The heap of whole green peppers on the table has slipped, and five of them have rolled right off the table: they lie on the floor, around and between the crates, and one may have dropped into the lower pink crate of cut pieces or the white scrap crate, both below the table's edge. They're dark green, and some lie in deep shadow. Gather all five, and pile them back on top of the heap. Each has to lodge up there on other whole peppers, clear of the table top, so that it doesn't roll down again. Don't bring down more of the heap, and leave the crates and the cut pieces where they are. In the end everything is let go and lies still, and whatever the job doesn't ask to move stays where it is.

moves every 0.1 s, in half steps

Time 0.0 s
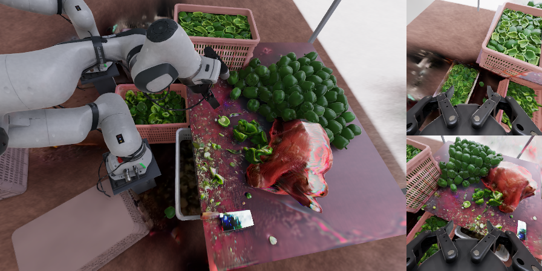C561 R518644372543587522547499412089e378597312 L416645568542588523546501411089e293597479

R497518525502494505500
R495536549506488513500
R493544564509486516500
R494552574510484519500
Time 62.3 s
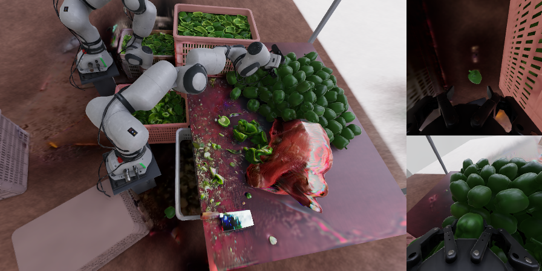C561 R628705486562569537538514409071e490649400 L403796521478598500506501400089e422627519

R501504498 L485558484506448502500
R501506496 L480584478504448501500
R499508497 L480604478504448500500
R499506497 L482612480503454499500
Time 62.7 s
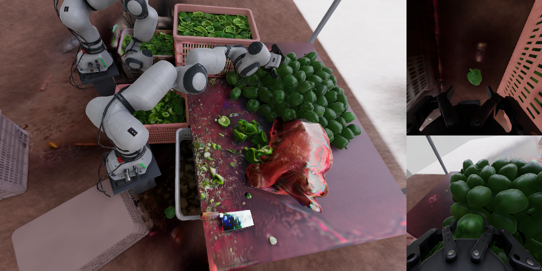C561 R628705486562569537538514409073e490649400 L399804520475597499527506404089e424634520

R499506497 L484612481501462496500
R499506497 L488604481502470494500
R499506497 L494592483500474494500
R499506497 L497578484500478494500
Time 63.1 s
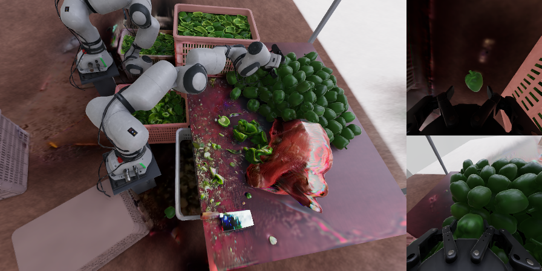C561 R628705486562569537538514409073e490649400 L396815519475597498537508408089e425647522

R499506497 L502560484500482494500
R499506497 L503552486500484494500
R499506497 L503544486500486494500
R499506497 L503542486500486494500
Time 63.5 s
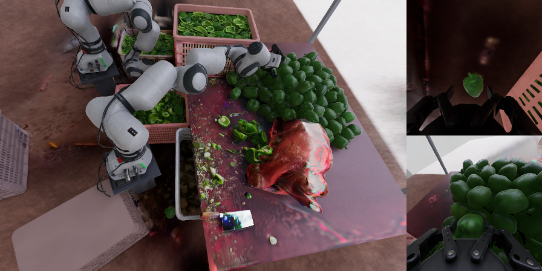C561 R628705486562569537538514409073e490649400 L395820519475597498540508409089e425652522

R501506498 L501540485500486494500
R501506498 L499540485500486494500
R501506498 L499540485498488493500
R501506498 L501536485498488493500
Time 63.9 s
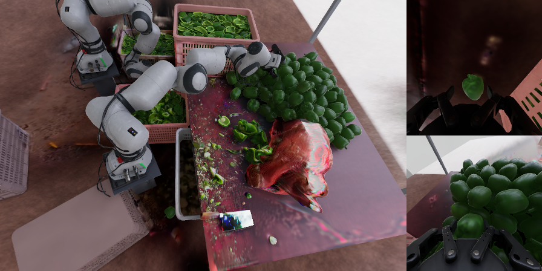C561 R628705486562569537538514409073e490649400 L395823518475597498542509409089e425655522

R501506498 L503532486498488495500
R501506498 L503526486498488495500
R501506498 L506522485498490495500
R501506498 L504520484498490495500
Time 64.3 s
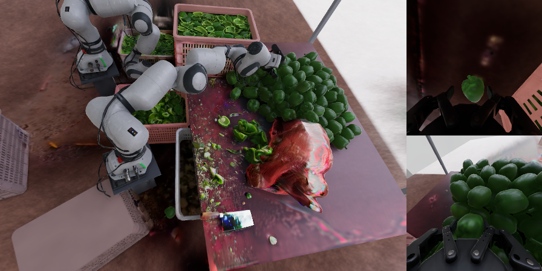C561 R628705486562569537538514409073e490649400 L395824518475597497542508410089e425657523

R501506498 L504518484498490495460
R501506498 L502516488500492496460
R501506498 L500514494500494496460
R501506498 L501508498501496498460
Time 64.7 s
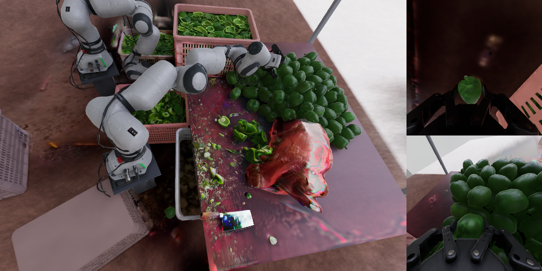C561 R628705486562569537538514409073e490649400 L395826517477597496546507411068e425659524

R501506498 L500504500501498498460
R501506498 L502498501500500500460
R501506498 L502498501500500500460
R501506498 L502498501500500500460
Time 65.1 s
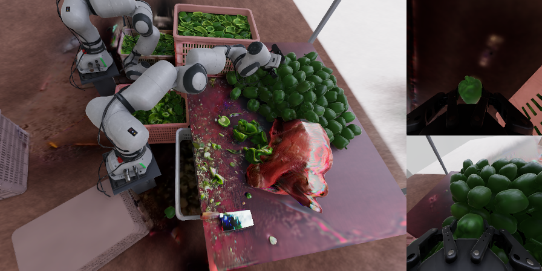C561 R628705486562569537538514409073e490649400 L395827517477597496547507412056e425660525

R501506498 L502498501500502500460
R501506498
R501506498
R501506498
R501506498
R501506498
R501506498
R501506498
R501506498
R501506498
R501506498
R501506498
R501506498
R496496494 L506468500498502499490
R488488491 L510438502494504498490
R487482489 L511424500494504500490
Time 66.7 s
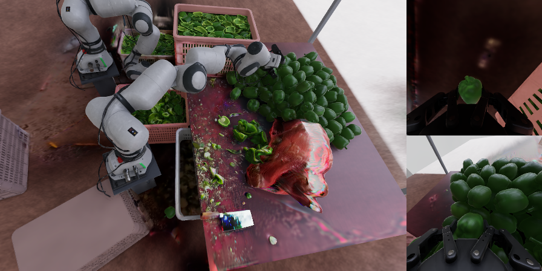C561 R627705486562570536538514409073e489647401 L397825517479598496546506411056e425657525

R473454481 L509388499489506500490
R460426475501500503500 L510362497485506501490
R437400468504496506500 L513342494479508499490
R416378467507492509500 L517330494477508500490
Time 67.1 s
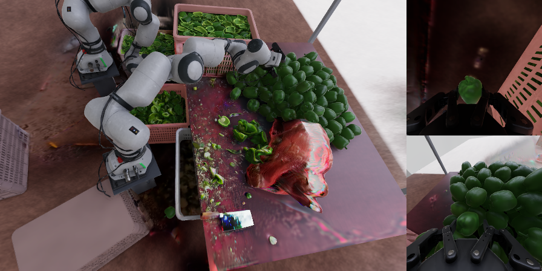C561 R624698481562570536538514408073e484635403 L403811517482598492542500409056e424642530

R395376466512488515516 L520326492477510500490
R376380465514484520516 L522326493477512498490
R373400468514482525513 L519342490480512497490
R374416471516480525500 L515356488482512497490
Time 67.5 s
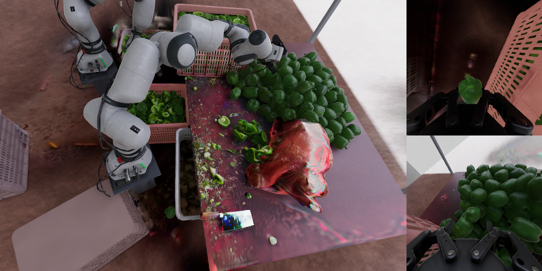C561 R612684476553573543541522411089e476612399 L412790516486598483538490408056e416621539

R383430476514480525500 L507374488484512498490
R389438476516480525500 L507384488484512496490
R393440477518478526500e474398409 L507388486486512497490
R399440478520478527500e478410409 L507392488486512497490
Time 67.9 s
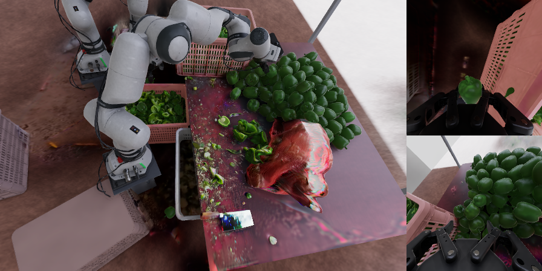C561 R596680472538577551544534417089e471597390 L418776514489597477532481407056e406606544

R405440475523478525500 L509394486489514496490
R407440474523478525500 L511396487489516494490
R409446475523478524500 L511398483492516493490
R408452477523480524500 L510402480492518493490
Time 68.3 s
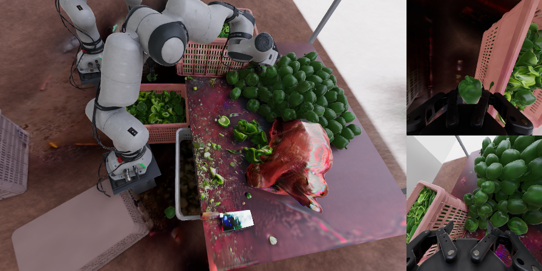C561 R582677469520576562546549426089e469588380 L425762510493596471525474407056e395596547

R410456477523480524500 L507406475493518491490
R413460476523480524500 L509412471493520491490
R415464475524482522500 L507418464493522489490
R418466474524482522500 L507424458494524487490
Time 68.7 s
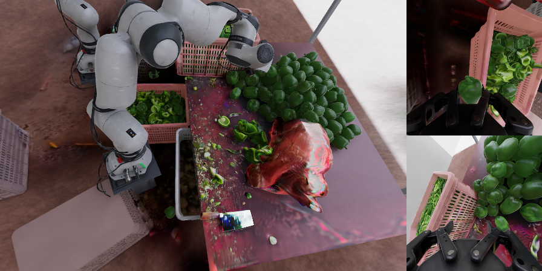C561 R566677466502570571545563437089e466583373 L431750504498594467514467407056e386588548

R422468475524484522500 L506432455496524488490
R422470475524484522500 L504438448497524486490
R424472476525484520500 L504444444497524486490
R425474477523484519500 L502448443497524486490
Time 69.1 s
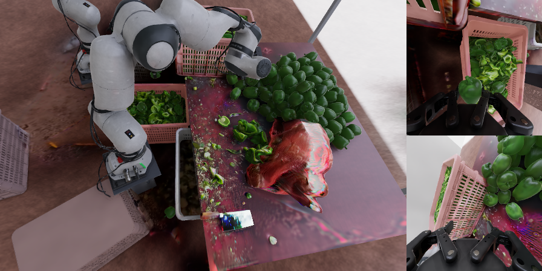C561 R552677462486561578541575449089e465580368 L436740494503593463499463407056e380585548

R426476475523484519500 L503450441495526483490
R428478475523486519500 L505450440497526480490
R432478477521486518500 L506452443498526478490
R432480475521488518500 L507452441496526475490
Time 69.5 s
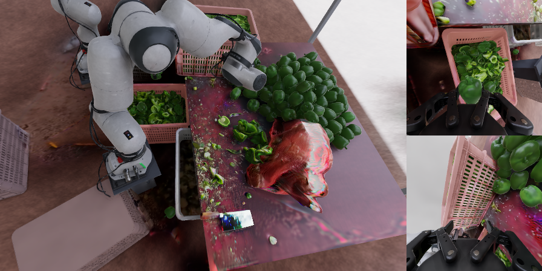C561 R538678459471549582535585461089e465579365 L440732483508591459483461409056e377583547

R434482478521488518500 L507452441496526475490
R432484477521488518500 L509448441495526473490
R432486475521488518500 L513446441495526473490
R434486476521488518500 L518442445494524470490
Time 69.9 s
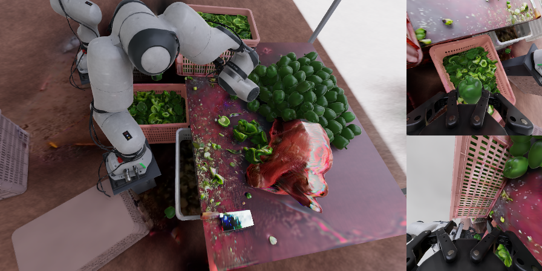C561 R525679456461538584528592472089e465579364 L443725475514589457468463413056e376582546

R436488476521488518500 L522438446494524470490
R438490477521488518500 L524432451493522467490
R437494479518488520500 L527428455493522467490
R439500480518488520500 L529426462494520466490
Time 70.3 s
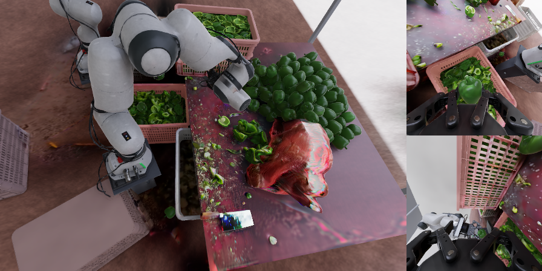C561 R511678453451523584519597484089e466579363 L449715467523585453452469418056e373581546

R441502480518488520500 L529424468494520466490
R441504480518488520500 L529420472494518466490
R441506480518488520500 L530418477494518466490
R441506480518488520500 L530414481494516464490
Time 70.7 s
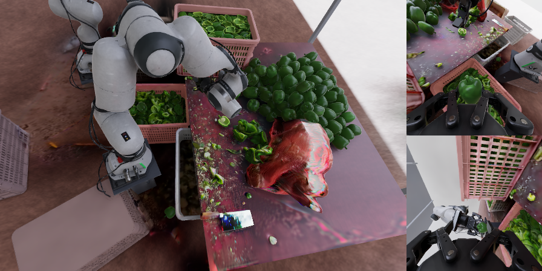C561 R496680449442507581507600497089e469581364 L456702461535578449438479425056e369580548

R443506481518488520500 L529414485496516464490
R470504489512492513500 L518438492496512475490
R476504489510492512500e534520500 L515444495498510478490
R480502490510492512500e532520499 L512448496498508478490
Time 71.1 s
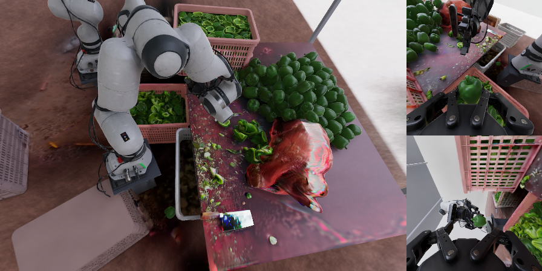C561 R486681447438496579499600504089e472583366 L460693460542573446431487429056e366580550

R481500489511492510500 L515446495498508478490
R487502489508492507500 L508458496497506484490
R492504488506492507500 L505464498499504487490
R495502490504492506500 L504468500498504489490
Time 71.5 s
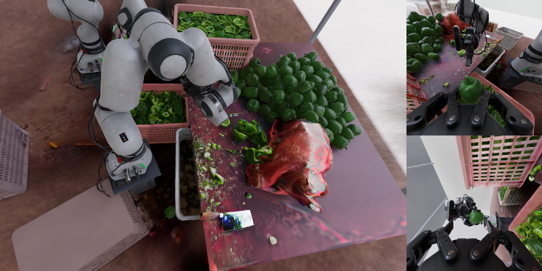C561 R480681446437487577492599510089e475585367 L463686459547569444428493431056e364580550

R497502490503492503500 L504470500498504489490
R499502491503492503500 L502472501498504489490
R502502490501492503500 L502474501497502490490
R502502490501492503500 L502474501499502491490
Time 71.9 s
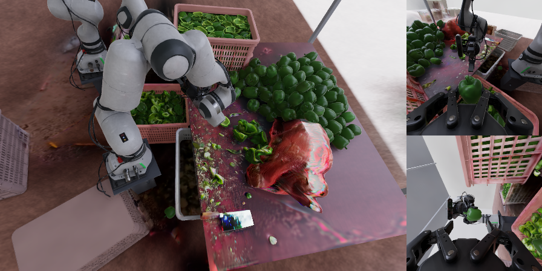C561 R477681445437484576489599512089e476586368 L464683459549566444427497432056e363580551

R500504489503492503500 L503476499499502491490
R504504489502494501500 L500480500498502493490
R510504491500494500500 L497486501
R514502492501494498500 L497492503
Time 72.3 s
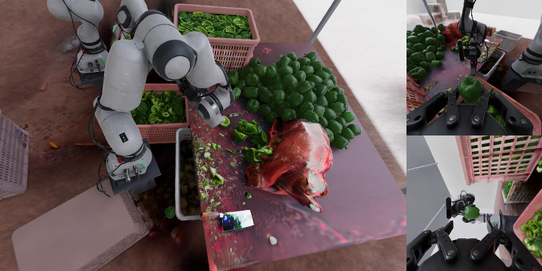C561 R475682445436482575487598513089e477587368 L465681458551565443426499433056e362580551

R517500494499494497500 L497492503
R517500494499494497500 L496494500
R517500494499494497500 L496494500
R518500496499494497500 L496496500
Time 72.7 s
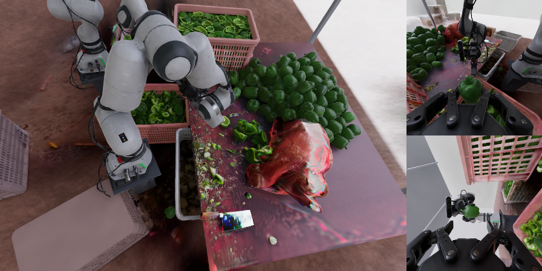C561 R476681444436482574488598513089e477587368 L465680459551564443426500433056e362580551

R515500499 L496498500
R510502502 L494500500
R503502503 L494500498
R500502504 L496502499
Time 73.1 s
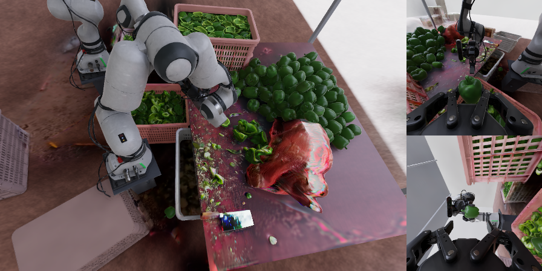C561 R478681444434483573489598513089e478587367 L464680459551564443426500433056e361580552

R499502502
hold
hold
hold
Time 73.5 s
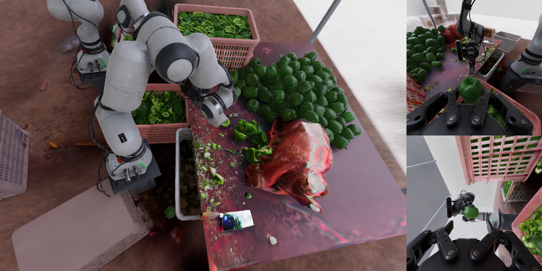C561 R478682444434483573488598512089e478588368 L464680459551564443426499433056e361580552

hold
R492494510492498510500
R482492521482496519500
R473488533475494527500
